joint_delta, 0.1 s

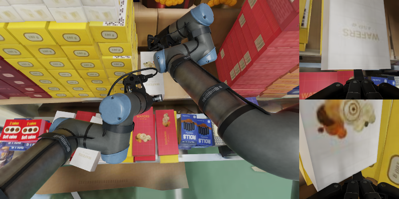R joints -70 -136 -70 -38 119 -150, 801 -19 125, 19 59 -78, 1 80 60, 1. L joints -103 -108 -121 -9 75 -23, 549 -28 111, 44 -37 -82, -1 -91 40, 0. Camera 274 2 751, 39 -2 -92, -3 -100 1

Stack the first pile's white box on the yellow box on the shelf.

R499498504498501499499 L500499498503500499500
